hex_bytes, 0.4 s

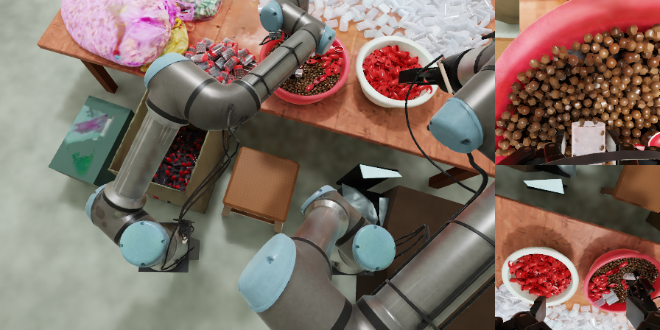R 414 573 398, 1 88 48, -100 0 1, 88. L 184 923 678, 9 95 -30, 22 28 94, 50. Camera 999, 1 95 31, 100 -1 0

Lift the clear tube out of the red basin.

80080080080080080074E8037FD800800800800E36
